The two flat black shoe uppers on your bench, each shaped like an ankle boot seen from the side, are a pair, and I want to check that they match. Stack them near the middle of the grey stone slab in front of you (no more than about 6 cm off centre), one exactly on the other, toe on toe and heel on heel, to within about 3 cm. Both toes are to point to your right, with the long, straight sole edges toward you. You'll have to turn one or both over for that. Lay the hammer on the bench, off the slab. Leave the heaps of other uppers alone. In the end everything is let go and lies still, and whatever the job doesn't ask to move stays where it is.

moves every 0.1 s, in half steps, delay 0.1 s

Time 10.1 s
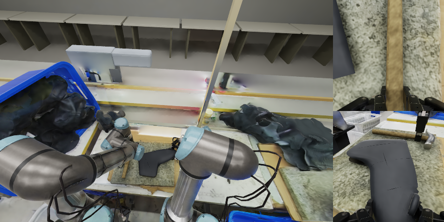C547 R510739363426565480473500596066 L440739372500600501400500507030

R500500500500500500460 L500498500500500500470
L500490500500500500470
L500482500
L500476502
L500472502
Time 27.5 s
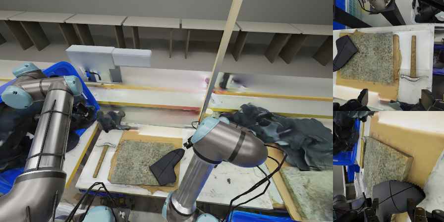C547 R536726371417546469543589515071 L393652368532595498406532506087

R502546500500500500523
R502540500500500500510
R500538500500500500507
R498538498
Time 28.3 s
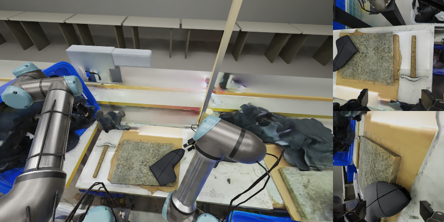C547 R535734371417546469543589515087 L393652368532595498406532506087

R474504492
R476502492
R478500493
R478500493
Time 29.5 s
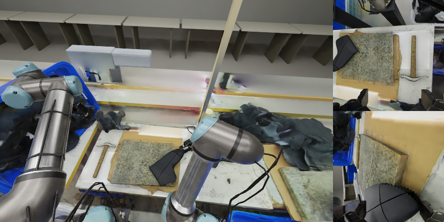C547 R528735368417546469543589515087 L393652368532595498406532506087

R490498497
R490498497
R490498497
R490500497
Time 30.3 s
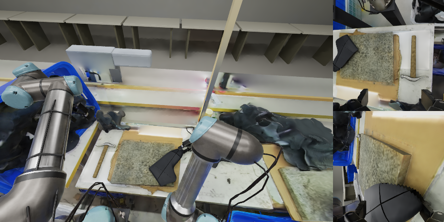C547 R526735367417546469543589515087 L393652368532595498406532506087

R492498497
R492498497
R494498498
R496498500
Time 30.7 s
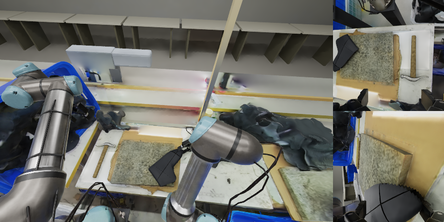C547 R526735367417546469543589515087 L393652368532595498406532506087

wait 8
R500490500
R500478500
R498468500
R498462502
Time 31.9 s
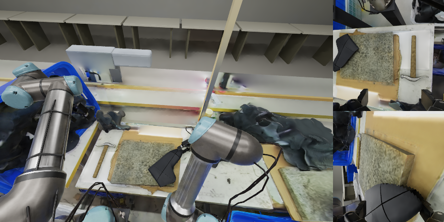C547 R525732367417546469543589515087 L393652368532595498406532506087

R494466502
R490474501
R488480501
R488490499
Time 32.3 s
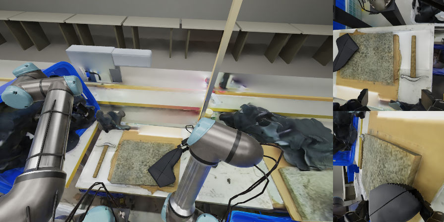C547 R524729367417546469543589515087 L393652368532595498406532506087

R488496499
R488500499
R488502497
R488504497
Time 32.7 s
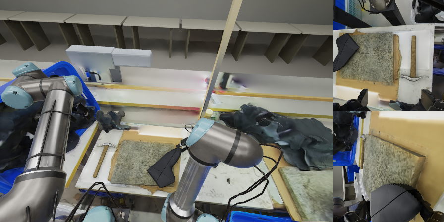C547 R523729367417546469543589515087 L393652368532595498406532506087

R490504497
R492502497
R492502497
R492502497
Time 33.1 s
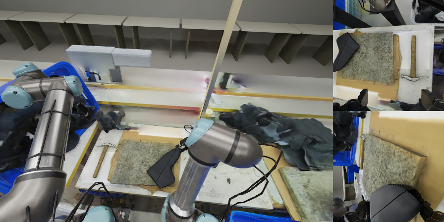C547 R522729367417546469543589515087 L393652368532595498406532506087

R492504497
R492504499
R492504499
R494504500
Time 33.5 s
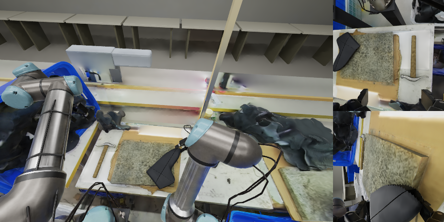C547 R521729367417546469543589515087 L393652368532595498406532506087

R494504498
R492504497
R492506497
R494504498
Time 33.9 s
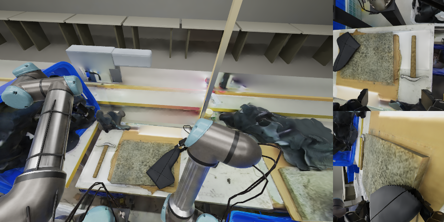C547 R520730367417546469543589515087 L393652368532595498406532506087

R496504498
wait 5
R502498502495500510500
R506494502493500522500
R510492507488500533500
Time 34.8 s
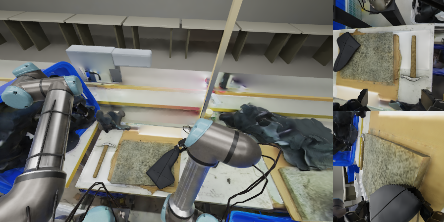C547 R519730366416544468542590514087 L393652368532595498406532506087

R513492509485500539500
R513492513485500541500
R511494515485500539500
R509496515490500531500
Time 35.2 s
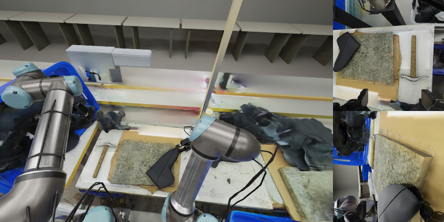C547 R521729367410528466526596509087 L393652368532595498406532506087

R503498512493500522500
R499498508495500514500
R496498506497500510500
R494500506498500506500
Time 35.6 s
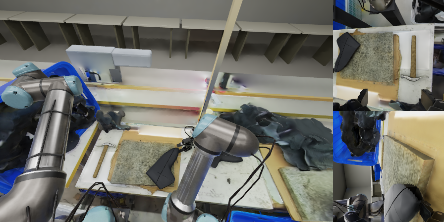C547 R521729368408518465517598505087 L393652368532595498406532506087

R494500504
R492500503
R492500501
R492498501
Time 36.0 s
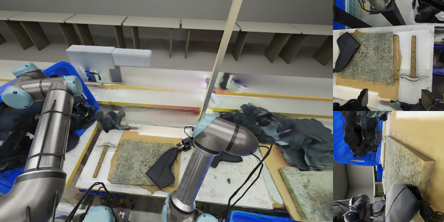C547 R520729369408517465516599505087 L393652368532595498406532506087

R492498499
R492498499
R492498499
R492498499
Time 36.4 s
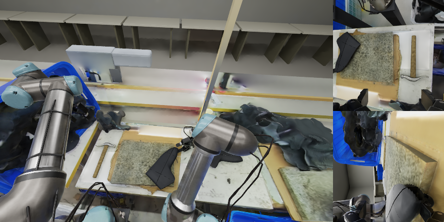C547 R519729369408517465516599505087 L393652368532595498406532506087

R494498500
R494498500
R494498500
R494498500
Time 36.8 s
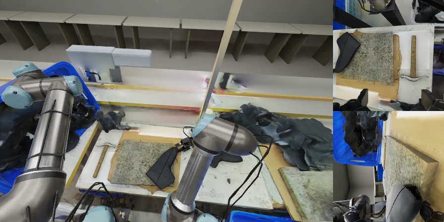C547 R518729368408517465516599505087 L393652368532595498406532506087

R494498498
R496498500
hold
hold
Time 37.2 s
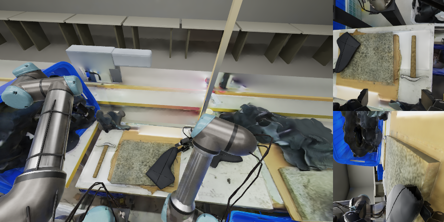C547 R517729368408517465516599505087 L393652368532595498406532506087

hold
hold
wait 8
R500500500500500500460
R500500500500500500460
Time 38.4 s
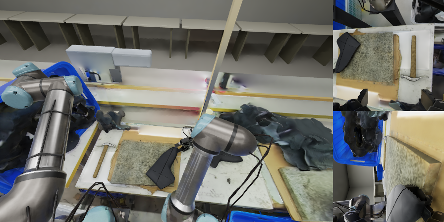C547 R517729368408517465516599505087 L393652368532595498406532506087

R500500500500500500460
hold
R500500500500500500460
R500500500500500500460
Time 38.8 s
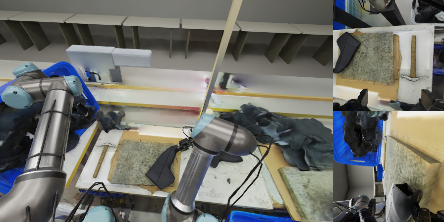C547 R517729368408517465516599505047 L393652368532595498406532506087

R500500500500500500460
R500500500500500500460
R500500500500500500463
R500500500500500500476
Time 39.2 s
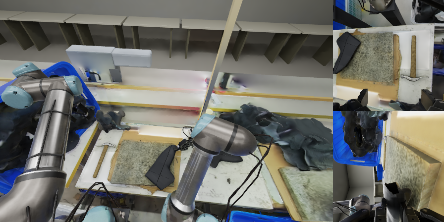C547 R517729368408517465516599505019 L393652368532595498406532506087

R500500500500500500481
R500500500500500500481
R500500500500500500481
hold
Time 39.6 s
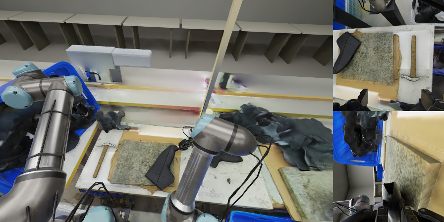C547 R517729368408517466516599505017 L393652368532595498406532506087

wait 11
R502500494500508500490
R507500488500516498490
R511502481502528496490
R516502475502534496490
R514502477502534496490
R516502477500534496490
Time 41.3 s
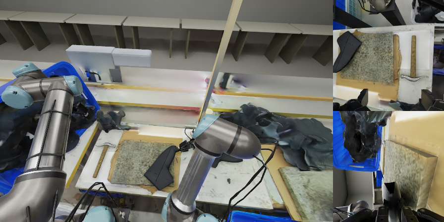C547 R518729366405518476518598504017 L393652368532595498406532506087

R514502477500534496490
R513500479500534494490
R513500479500532494490
R511500485500524496490
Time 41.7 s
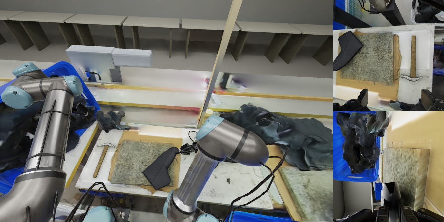C547 R520729363403520489520598501017 L393652368532595498406532506087

R511500487500522496490
R509500487500520498490
R509502487500520498490
R509502487500520498490
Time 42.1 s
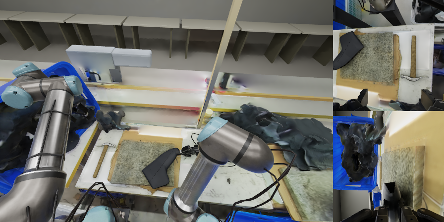C547 R521729361402522499522598499017 L393652368532595498406532506087

R509502489500520498490
R509500489500518498490
R506500492500514498490
R506500492500512498490
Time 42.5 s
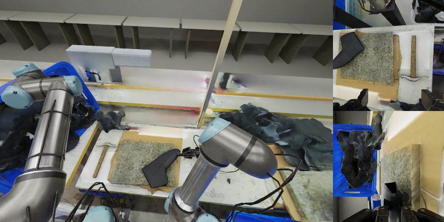C547 R522730360403523505523597498017 L393652368532595498406532506087

R506500494500510498490
R506500494500510498490
R506500494500510498490
R504500494500510498490
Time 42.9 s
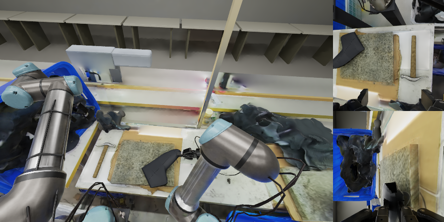C547 R523730359403524510523597497017 L393652368532595498406532506087

R505500492500512498490
R505500492500512498490
R505500492500512498490
R504500494500508500490
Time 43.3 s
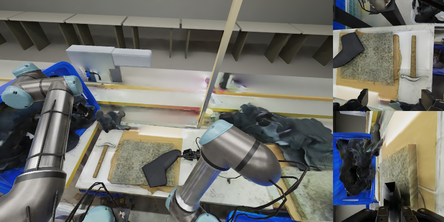C547 R523730359404524514524597496017 L393652368532595498406532506087

R504500494500508500490
R504502496498508500490
R504502494498510498490
R506502494498510498490
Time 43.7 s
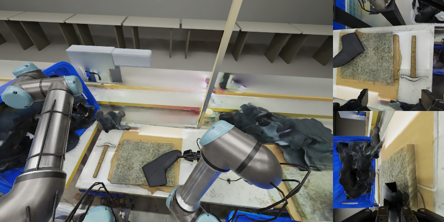C547 R524730358405525517524597495017 L393652368532595498406532506087

R504500494500510498490
R504500496500506500490
hold
hold
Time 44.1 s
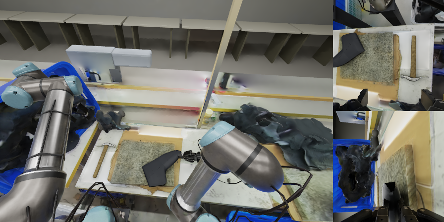C547 R524730358405525520524597494017 L393652368532595498406532506087

hold
hold
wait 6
R498500500500500500540
R496500500500500500540
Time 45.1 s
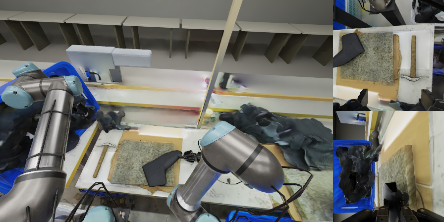C547 R525730357405525521524597494016 L393652368532595498406532506087

R494500500500496500540
R492500499500492500540
R494502498500480498540
R498502494500470496540
